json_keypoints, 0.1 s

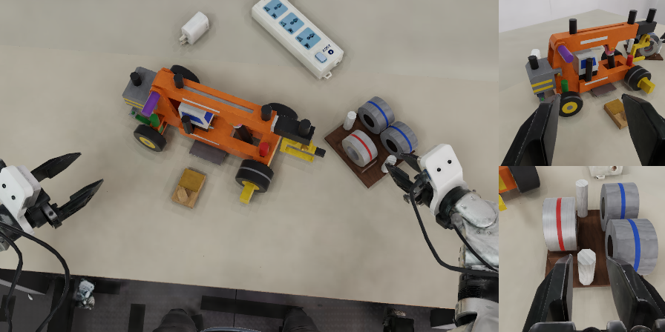R 391 -192 53, 61 63 -48, 71 -70 0, 25. L 274 254 162, 75 -62 -21, -64 -77 -1, 48. Camera 60 -6 935, 32 5 -95, 15 -99 0
{"right": {"points": [317.2, -267.0, 110.7, 374.8, -176.1, 53.1, 406.9, -207.6, 53.0]}, "left": {"points": [183.8, 328.7, 186.3, 252.8, 228.0, 161.4, 295.9, 280.0, 161.8]}}

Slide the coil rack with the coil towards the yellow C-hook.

{"right": {"points": [320.2, -262.0, 104.2, 376.9, -171.5, 44.8, 409.8, -203.7, 45.0]}, "left": {"points": [183.9, 328.7, 186.3, 252.9, 227.9, 161.4, 296.2, 280.4, 161.8]}}
